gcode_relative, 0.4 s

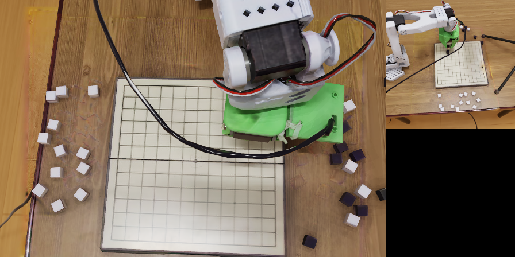R 206 48 55, -2 0 -100, -99 11 2, 9. Camera 297 14 417, -24 -5 -97, -3 100 -4

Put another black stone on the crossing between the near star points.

G91 G1 X-6.3 Y-29.7 Z-6.9 A0.1 B0.0 C-0.2 S0.0
